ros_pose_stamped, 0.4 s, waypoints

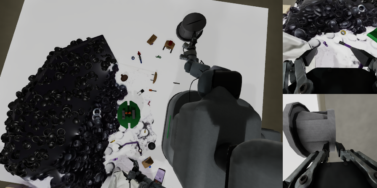R -88 -784 128, 0 -100 0, -1 0 100, 21. L 302 330 112, 77 -23 -59, -29 -96 -1, 101. Camera 246 -89 1187, 2 -12 -99, -99 -16 0
right_pose: {position: {x: -0.0880, y: -0.7838, z: 0.1285}, orientation: {x: 0.708, y: -0.004, z: 0.001, w: 0.706}}
right_gripper: {position: 0.0214}
left_pose: {position: {x: 0.3021, y: 0.3297, z: 0.1123}, orientation: {x: 0.883, y: -0.132, z: 0.447, w: 0.061}}
left_gripper: {position: 0.1014}

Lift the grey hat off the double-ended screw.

right_pose: {position: {x: -0.0881, y: -0.7843, z: 0.1259}, orientation: {x: 0.707, y: -0.002, z: 0.000, w: 0.708}}
right_gripper: {position: 0.0000}
